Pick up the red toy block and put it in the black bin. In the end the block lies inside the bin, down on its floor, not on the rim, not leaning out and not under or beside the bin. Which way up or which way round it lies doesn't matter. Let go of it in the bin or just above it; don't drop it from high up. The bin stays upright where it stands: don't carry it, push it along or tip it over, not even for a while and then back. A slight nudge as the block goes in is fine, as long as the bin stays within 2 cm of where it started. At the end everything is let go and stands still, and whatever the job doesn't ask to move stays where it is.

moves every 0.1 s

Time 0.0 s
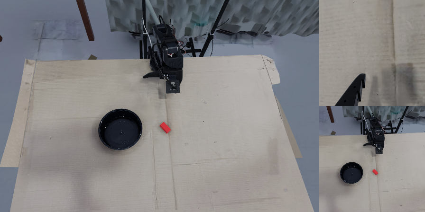C565 R523670342512586450401515501114

R500499497500495503460
R499498496502491507460
R499496493505488509460
R498495489506487510460
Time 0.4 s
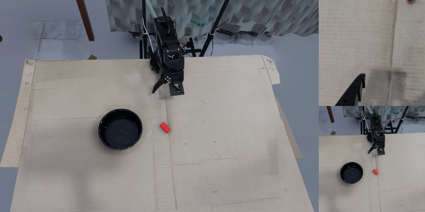C565 R523668339511587452401505486065

R497495485510487511470
R497495481511487510484
R496497476513488509495
R495497472514488508500
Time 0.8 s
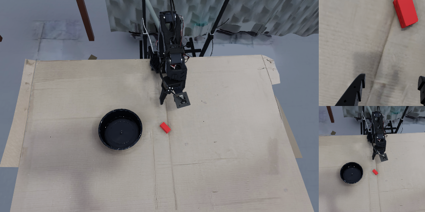C565 R521665328506594466406493467042

R495499472514488507500
R496501476514488505500
R498503486510493503500
R498503488507493502500
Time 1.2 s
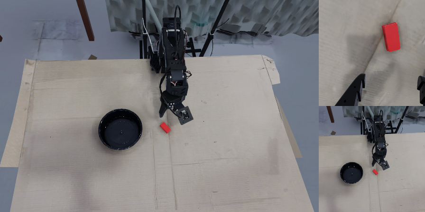C565 R520664319503598479413492452042

R497503487508489503500
R498504488508490502500
R499504494506495501500
R499504495505496501500
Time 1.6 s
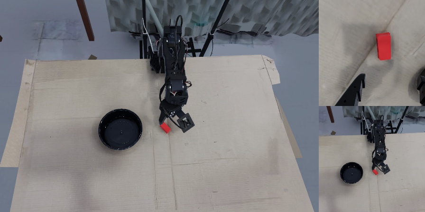C565 R520665314502599486419494442042

R499504495505495501500
R499504495504495501500
R498504495505495501500
R499504495505495501500
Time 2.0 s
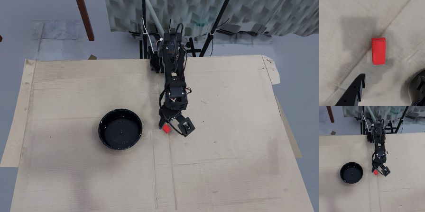C565 R519665311502600491424495435042

R499505495504495500500
R499504497504496500500
R499503500503499500500
R500502501
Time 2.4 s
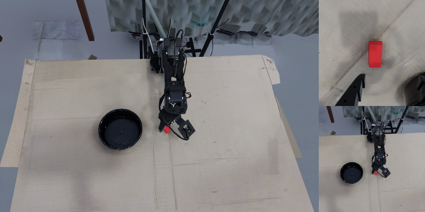C565 R519666310502600493427497432042

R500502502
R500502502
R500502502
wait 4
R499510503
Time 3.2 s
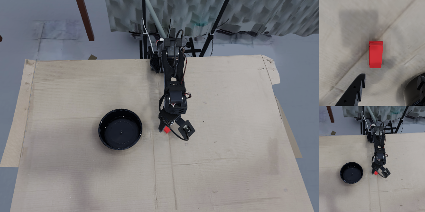C565 R519667310502600494427497432042

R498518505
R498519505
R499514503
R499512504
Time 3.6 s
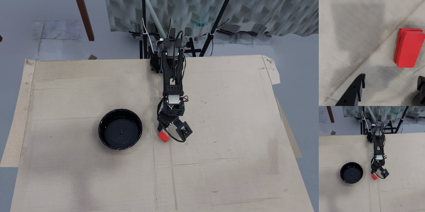C565 R518673311502600494426497432042

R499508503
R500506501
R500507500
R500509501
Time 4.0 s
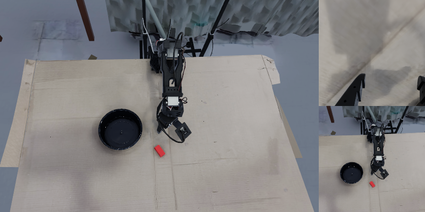C565 R518676312502600494426497432042

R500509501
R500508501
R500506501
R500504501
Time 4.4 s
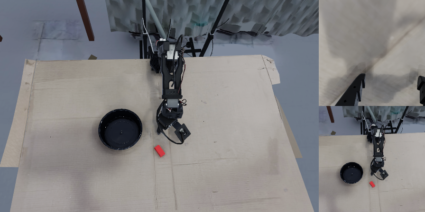C565 R518679312502600495426497432042

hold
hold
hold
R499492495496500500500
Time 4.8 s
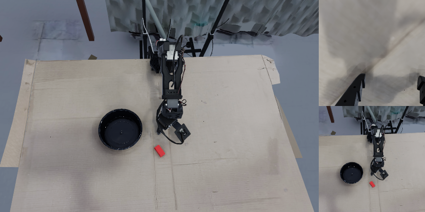C565 R518679312501600495427497432042

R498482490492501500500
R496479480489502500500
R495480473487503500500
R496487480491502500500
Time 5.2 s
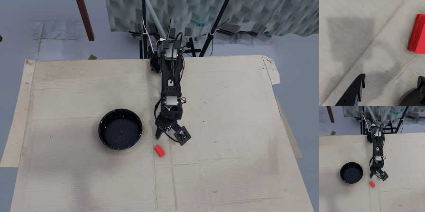C565 R517672304502598480425488435042

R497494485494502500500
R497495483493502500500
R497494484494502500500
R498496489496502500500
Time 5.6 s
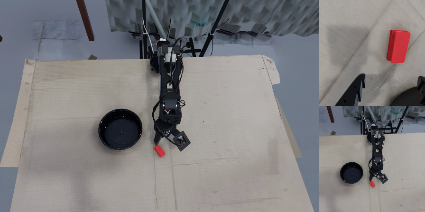C565 R516670298501596472424483437042

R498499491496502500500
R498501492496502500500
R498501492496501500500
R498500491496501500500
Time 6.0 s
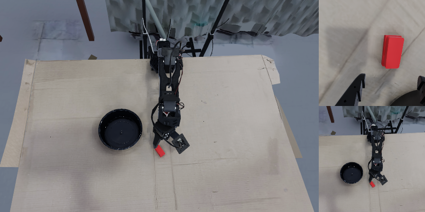C565 R515671296501595470423481439042

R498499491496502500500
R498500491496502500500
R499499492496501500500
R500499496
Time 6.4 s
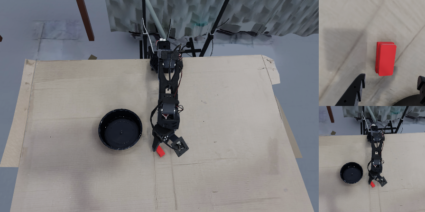C565 R514672294501594467423479440042

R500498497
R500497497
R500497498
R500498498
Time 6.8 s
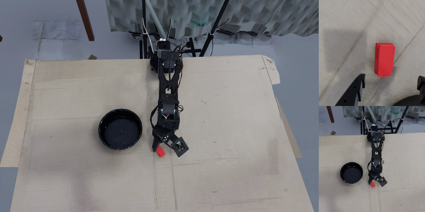C565 R514672294501594466423479440042

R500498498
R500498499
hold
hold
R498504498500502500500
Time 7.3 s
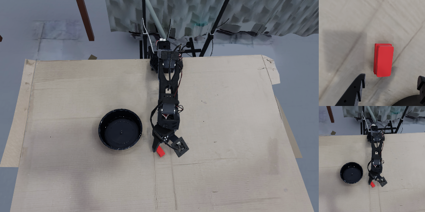C565 R514672293501594466423479440042

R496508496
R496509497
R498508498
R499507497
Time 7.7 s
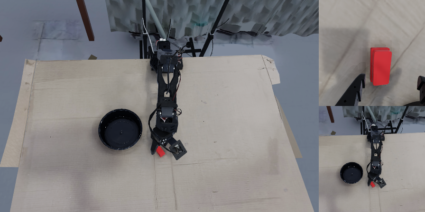C565 R513675292500594466422479441042

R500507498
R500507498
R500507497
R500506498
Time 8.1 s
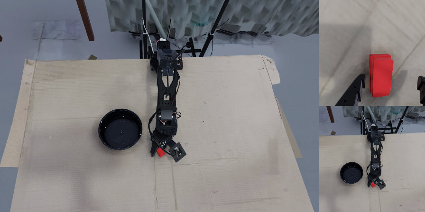C565 R513677291500594465422479441042

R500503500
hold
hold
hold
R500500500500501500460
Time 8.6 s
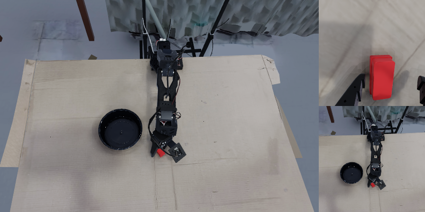C565 R513678291500594466422479441036

R500500500500501500460
R500500500500501500471
R500501500500500500483
R500501500500500500483
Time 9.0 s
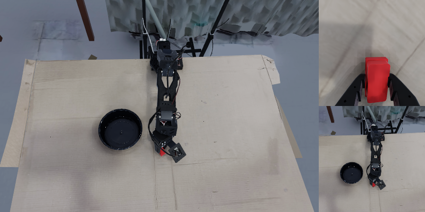C565 R513678291500594465422478441017

R500500500500500500483
R500492500499500500490
R500484500
R500473500496500500490
R500464499494500500490
R500478501
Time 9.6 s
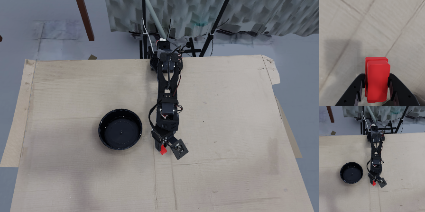C565 R513667290500591459422474443017

R500494501
hold
hold
hold
R490494505502504500490
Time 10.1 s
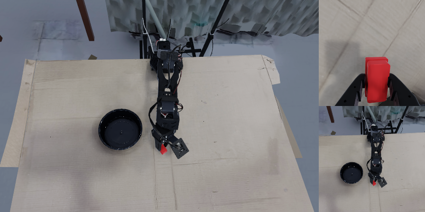C565 R513666290500592460421475443017

R479488508503507500490
R471488510502511499490
R467491511502512499490
R468492512503512499490
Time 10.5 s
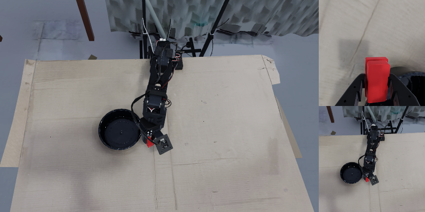C565 R501664295495594466413480455017

R469497514503512499490
R467498513501512500490
R475498510500510500490
R477503513502510499490
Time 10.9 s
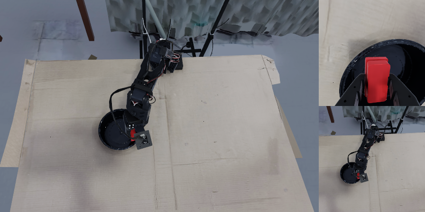C565 R489663300491594469407481469017

R473505516503511499490
R481503511502507499490
R489510508503505498490
R489516507504504498490
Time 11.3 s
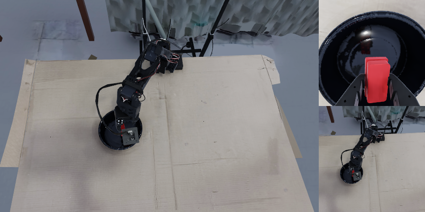C565 R482665304489596473404483479017

R488517508504505498490
R494515505503502498490
R497511500
R499511500501500500490
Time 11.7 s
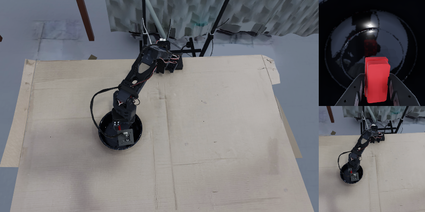C565 R480671306491597478403487481017

R499510500
R499509500
R499508501501500499490
R499508501
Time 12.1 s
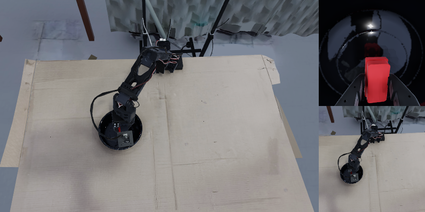C565 R479674306491597479403487482017

R500509501
R499505500
R500503500
R500502501
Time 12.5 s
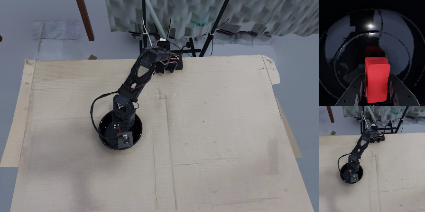C565 R479675306491597478402487482017

hold
hold
hold
R500500500500500500520
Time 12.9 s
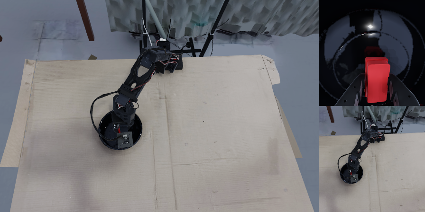C565 R479675306491597478402487482018

R500500500500500500520
R500500500500500500516
hold
hold
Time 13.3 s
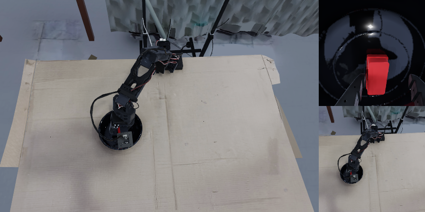C565 R479675306491597478402487482035

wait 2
R501489502
R503478504499499501500
R502462502496499502500
R502452501495499503500
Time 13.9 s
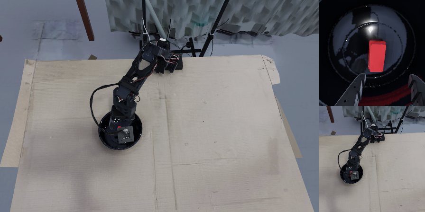C565 R480666308491597478403487482035

R501469499496499502500
R500487497497499502500
R501497499
R501498498
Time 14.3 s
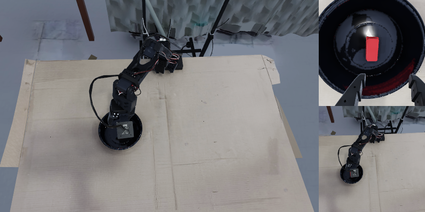C565 R480661308489596474403484483035

R501499499
R501498499
hold
hold
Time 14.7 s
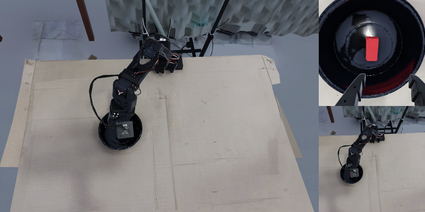C565 R480661308489596474403484483035

hold
hold
hold
hold
